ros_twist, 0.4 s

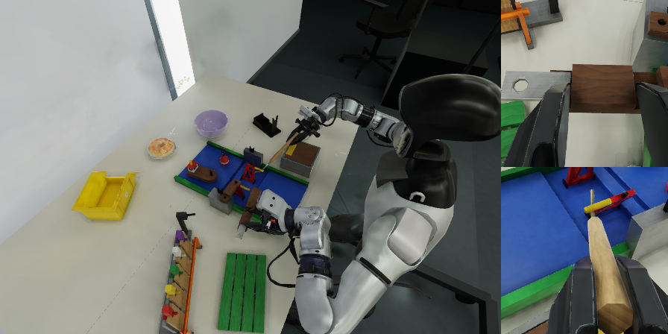R 311 -153 119, 43 80 -42, 88 -47 1, 12. L 296 153 110, 87 14 -47, 16 -99 2, 34. Camera 143 435 701, 31 -56 -77, -88 -48 0

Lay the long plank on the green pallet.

right_twist: {linear: {x: 0.002, y: -0.009, z: -0.011}, angular: {x: -0.01, y: 0.01, z: 0.00}}
right_gripper: {position: 0.000}
left_twist: {linear: {x: -0.050, y: 0.103, z: -0.010}, angular: {x: 0.00, y: 0.00, z: 0.21}}
left_gripper: {position: 0.000}
